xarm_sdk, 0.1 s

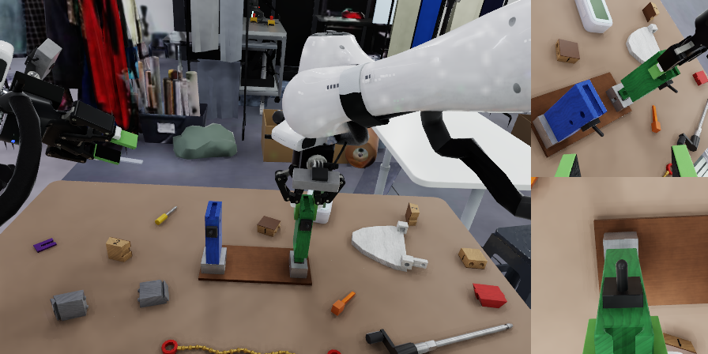R 513 -94 162, 0 0 -100, 2 100 0, 29. L 437 229 321, 40 -78 -48, -43 -62 66, 60. Camera -115 16 593, 87 -3 -49, -1 -100 6
right.set_servo_cartesian([512.9, -94.4, 162.5, -180.0, 0.1, 179.0])
right.set_gripper_position(284)
left.set_servo_cartesian([437.2, 228.6, 320.9, 125.7, -35.4, 4.2])
left.set_gripper_position(587)

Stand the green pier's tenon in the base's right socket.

right.set_servo_cartesian([512.8, -94.3, 157.3, -179.9, 0.1, 179.0])
right.set_gripper_position(0)
left.set_servo_cartesian([437.2, 228.7, 320.9, 125.7, -35.4, 4.3])
left.set_gripper_position(585)
